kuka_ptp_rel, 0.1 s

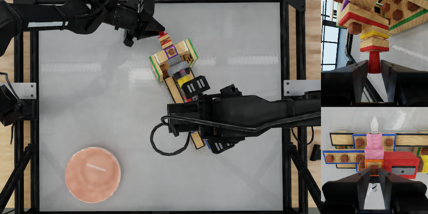R joints 4 104 88 -73 -1 158, -22 -117 143, -2 0 -100, 91 42 -2, 13. L joints 41 124 67 18 43 -78, 237 -3 82, -15 -89 -43, -20 46 -87, 18. Camera -5 -6 716, 1 1 -100, -1 -100 -1

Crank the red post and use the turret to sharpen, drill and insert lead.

R: GRIP(0.0)
L: GRIP(0.0)
